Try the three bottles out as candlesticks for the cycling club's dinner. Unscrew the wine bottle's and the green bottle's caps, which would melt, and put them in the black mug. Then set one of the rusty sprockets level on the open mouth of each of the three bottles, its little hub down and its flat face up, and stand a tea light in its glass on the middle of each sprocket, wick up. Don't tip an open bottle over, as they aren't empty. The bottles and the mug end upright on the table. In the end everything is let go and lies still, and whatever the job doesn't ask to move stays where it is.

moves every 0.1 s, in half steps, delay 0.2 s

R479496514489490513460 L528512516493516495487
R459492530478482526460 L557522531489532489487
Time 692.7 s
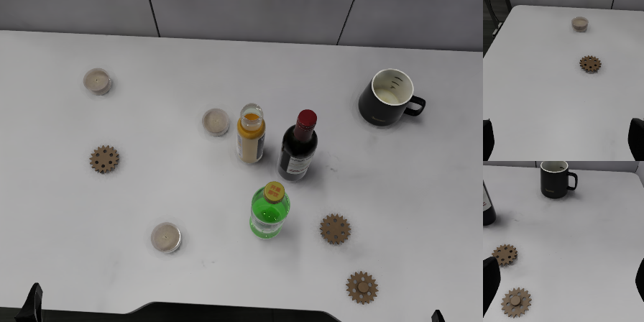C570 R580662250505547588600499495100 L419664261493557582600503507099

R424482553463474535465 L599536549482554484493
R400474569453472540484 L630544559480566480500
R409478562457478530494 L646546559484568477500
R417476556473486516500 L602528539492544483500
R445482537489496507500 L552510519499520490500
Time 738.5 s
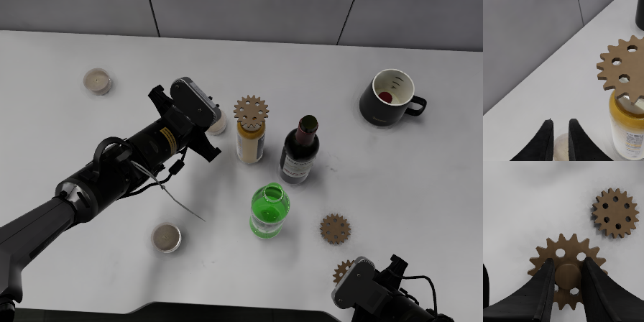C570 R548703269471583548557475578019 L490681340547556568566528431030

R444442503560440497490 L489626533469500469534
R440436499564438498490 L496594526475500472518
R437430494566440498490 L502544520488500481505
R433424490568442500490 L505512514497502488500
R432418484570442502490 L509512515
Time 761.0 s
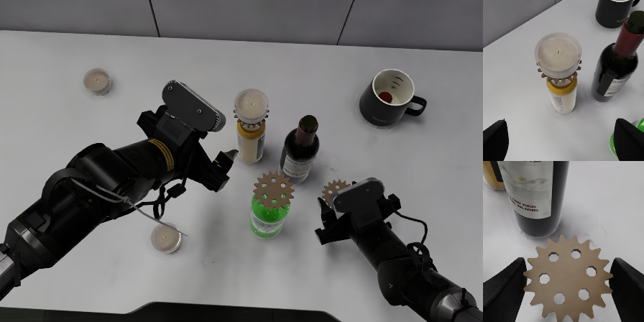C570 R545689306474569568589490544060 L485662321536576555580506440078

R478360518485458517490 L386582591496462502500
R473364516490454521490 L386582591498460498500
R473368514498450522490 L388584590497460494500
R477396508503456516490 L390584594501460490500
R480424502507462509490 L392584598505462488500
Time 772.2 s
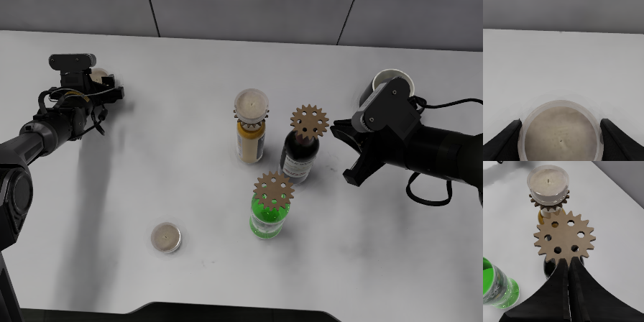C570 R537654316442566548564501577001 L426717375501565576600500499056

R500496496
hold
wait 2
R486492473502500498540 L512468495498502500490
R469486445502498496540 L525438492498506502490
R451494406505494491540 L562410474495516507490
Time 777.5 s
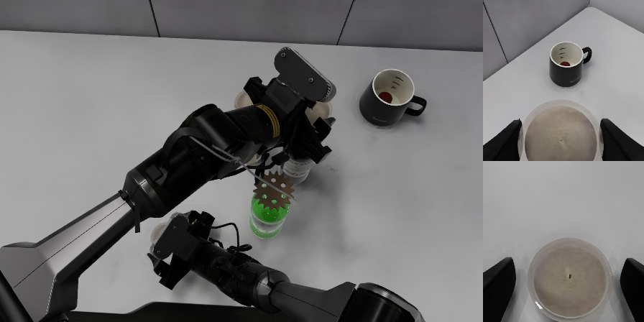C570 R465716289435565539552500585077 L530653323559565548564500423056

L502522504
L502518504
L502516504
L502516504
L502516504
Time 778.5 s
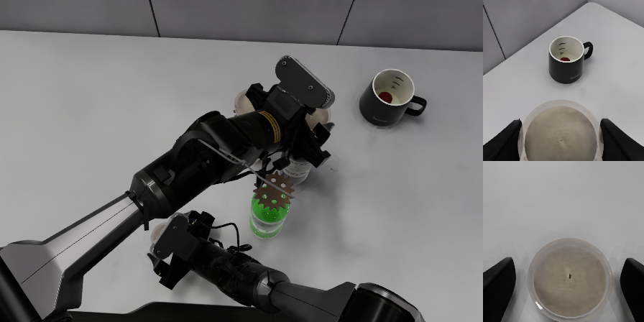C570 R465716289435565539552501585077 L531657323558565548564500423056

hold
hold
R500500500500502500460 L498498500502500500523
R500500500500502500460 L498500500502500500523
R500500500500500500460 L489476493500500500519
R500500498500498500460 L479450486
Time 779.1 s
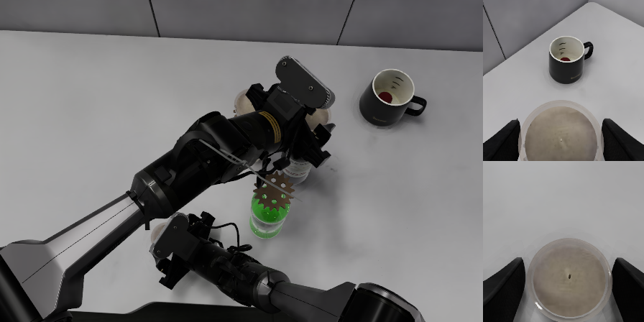C570 R465716289435565540553501585056 L531657323558565549564500423075

R501464494502496500460 L434436480492494501500
R505426490502496498460 L396430479488486499500
R521382470507488493490 L355456477482478498500
R536356453511482489490 L331490475476472498500
R559356438515478485490 L324520466472468499500
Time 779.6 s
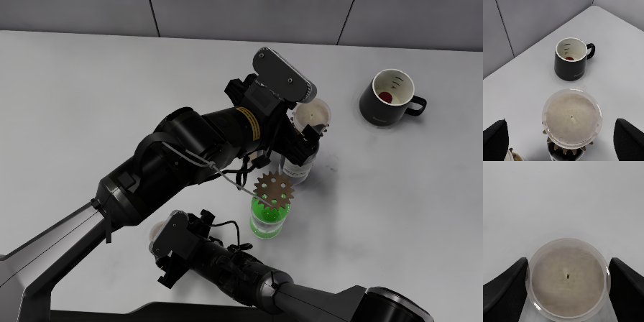C570 R467703288435565539551499586056 L514646320555567550570496428078

R572362429515476483490 L327530457474466498500
R590374434513482483490 L331534451478464496500
R603380441511488485490 L335536447481462494500
R619390459501502492490 L334536445491460495500
R628396474496514496490 L336534444500460496500
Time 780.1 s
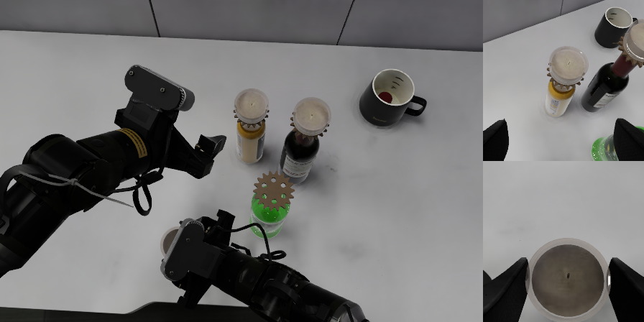C570 R480675277435566538541489590056 L481651312545573552584486447078

R639404500490530503490 L335524451514456501500
R646414517483542508490 L334516459523454506500
R644430533483550512490 L338512462529454511500
R638442542485552511490 L340512464531452515500
R608456537491544511490 L375512467525460514500
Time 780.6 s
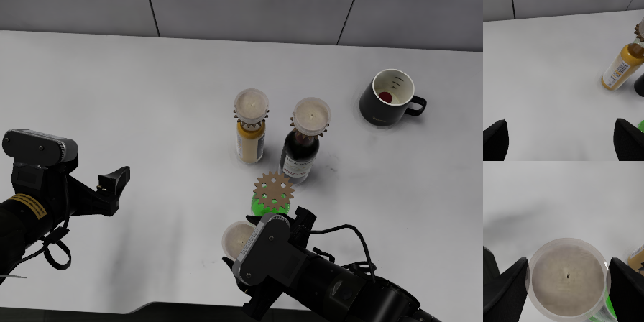C570 R510653279443566549562495579056 L443656301521566572597492479078

R583466529495534509490 L405510472519470512500
R546480516496520504490 L448506485511484509500
R523490506498510502490 L477502492505492506500
R510494499 L494500497
R508496499
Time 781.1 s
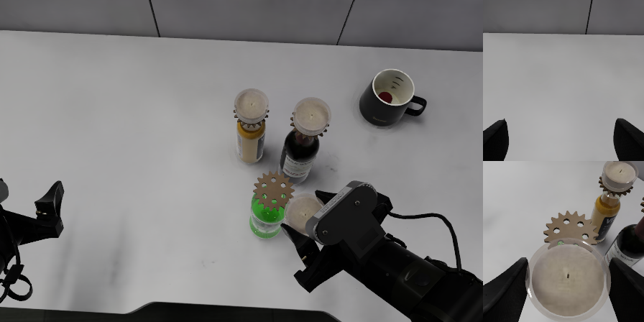C570 R522648283449565557575501566056 L427657297504558581600500495078

R506496499
R506496499
R506496499
R504498500
hold
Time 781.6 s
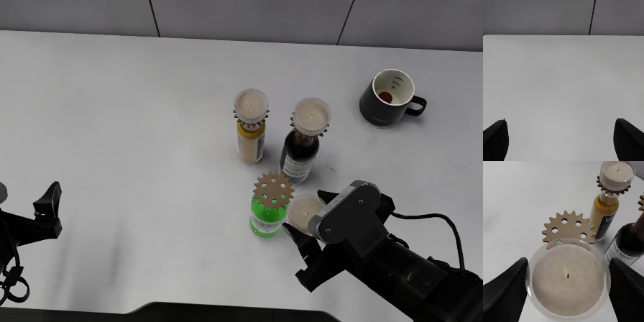C570 R523648283450565557576501565056 L427657297503558581600501496078

hold
hold
hold
R489500511
R478498524
R463504539
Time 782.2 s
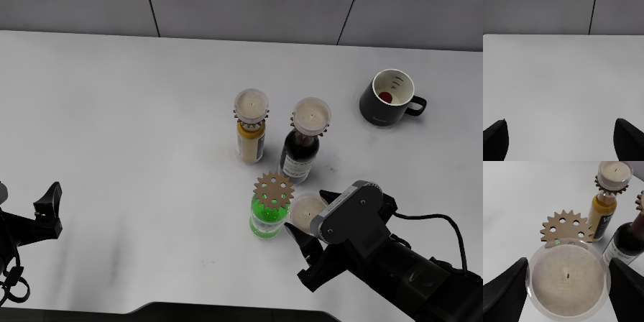C570 R523647284450565557576501565056 L427657297503558581600501496078

R454510550
R452516550
R456520548
R465526535
R474532524
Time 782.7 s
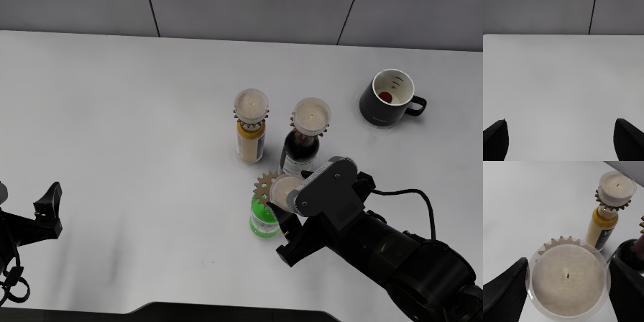C570 R516649293450566557576501565056 L427657297503558581600501496078

R483530514
R491532507
R494526503
R494520501
R494514501
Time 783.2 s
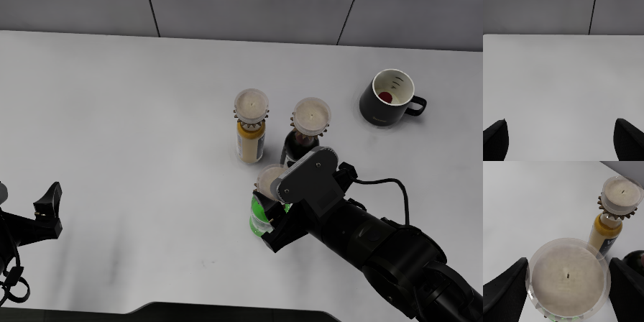C570 R514653295450565558576501565056 L427657297503558581600501496078

R496514500
R496514500
R496514500
R496512500
R498506500
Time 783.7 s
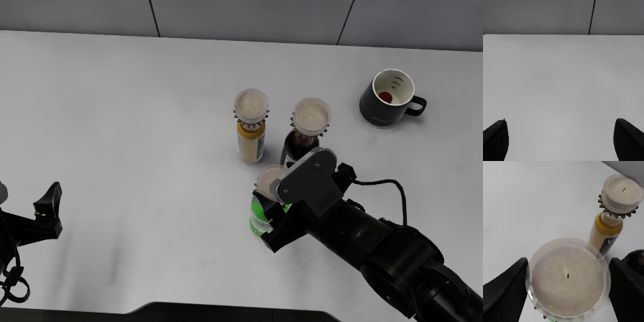C570 R514654295450565558576501565056 L427657297503558581600501496078

hold
hold
hold
R500502500500500500522
R500502500500500500522
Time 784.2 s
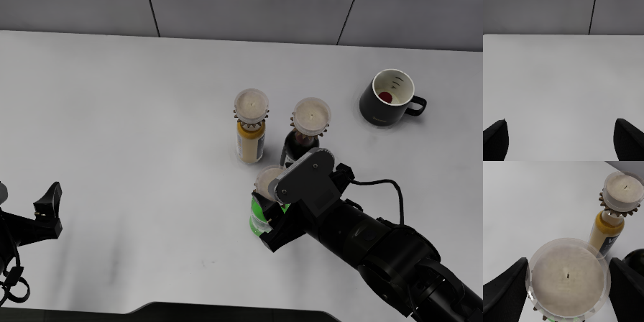C570 R513654296450565558576501565058 L427657297503558581600501496078

R500502500500500500518
hold
hold
hold
hold
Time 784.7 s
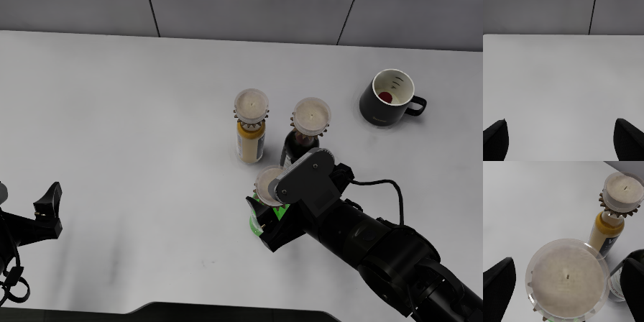C570 R513654296450565558576501565077 L427657297503558581600501496078

R515468485
R527434467
R556418435498500500500
R578416409
R575436413
R560456428
R532480457
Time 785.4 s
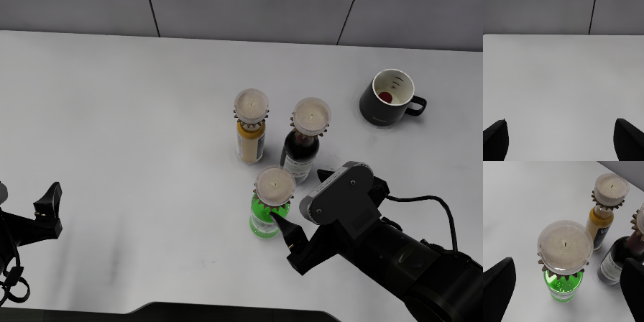C570 R525640283450564558576501565077 L427657297503558581600501496078

R516492476
R505496488
R503496492
R503496492
R503496492
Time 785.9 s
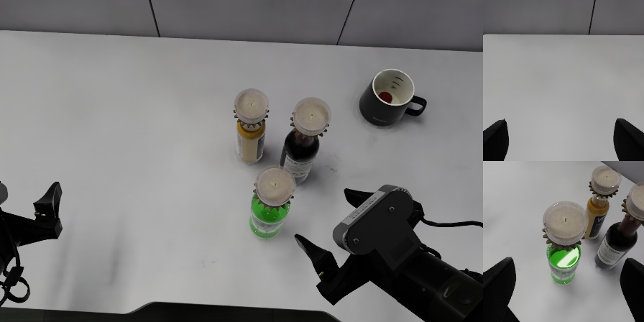C570 R528639279451565557576501565077 L427657297503558581600501496078

R501496494
hold
hold
hold
hold
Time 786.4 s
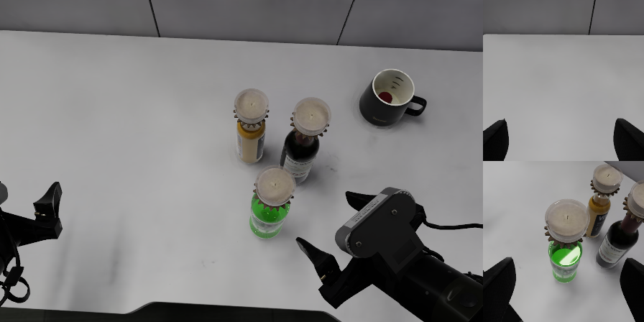C570 R528638278450565557576501565077 L427657297503558581600501496078

hold
hold
hold
hold
hold
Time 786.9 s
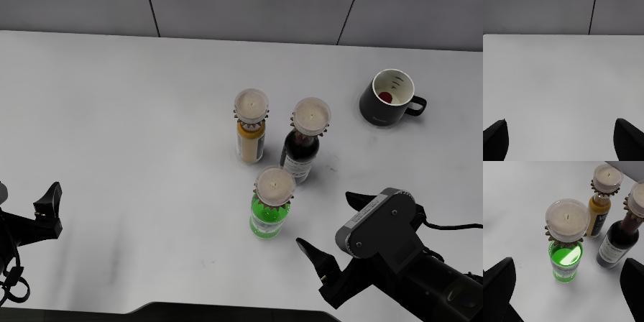C570 R528638278450565557576501565077 L427657297503558581600501496078

hold
hold
hold
hold
hold
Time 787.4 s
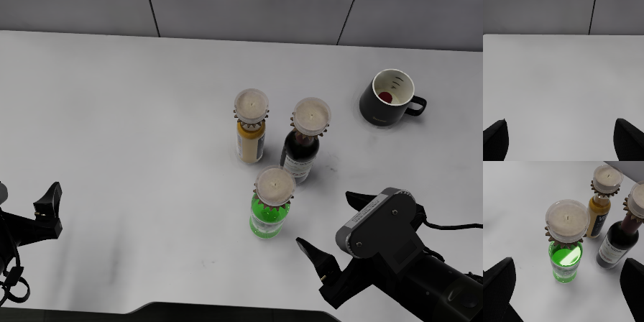C570 R528638278450565557576501565077 L427657297503558581600501496078

hold
hold
hold
hold
hold
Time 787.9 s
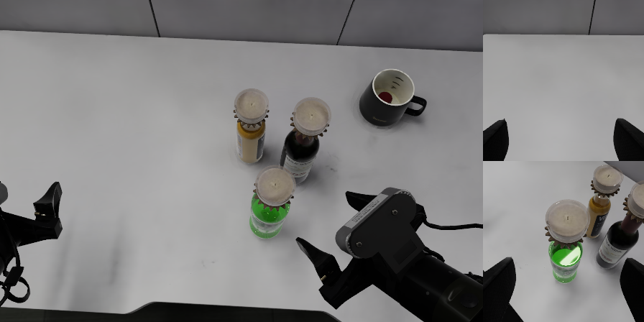C570 R528638278450565557576501565077 L427657297503558581600501496078

done
